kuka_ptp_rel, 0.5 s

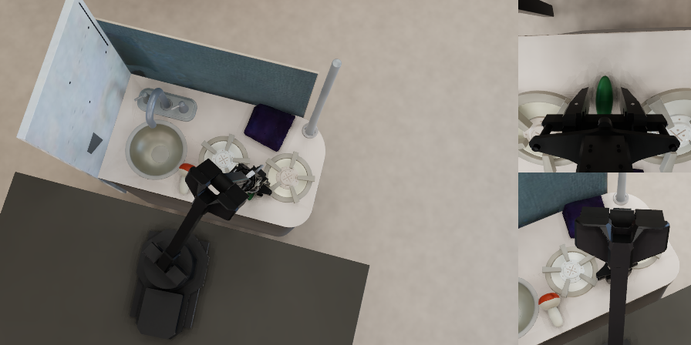R joints -32 35 37 1 17 -28, 217 -137 18, -1 0 -100, 9 100 0, 36. Camera 39 -179 1296, 17 3 -98, 19 -98 1

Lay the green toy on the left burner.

PTP_REL {A1 -0.13, A2 -1.67, A3 0.24, A4 1.03, A5 1.38, A6 -1.52}
GRIP(8.8)
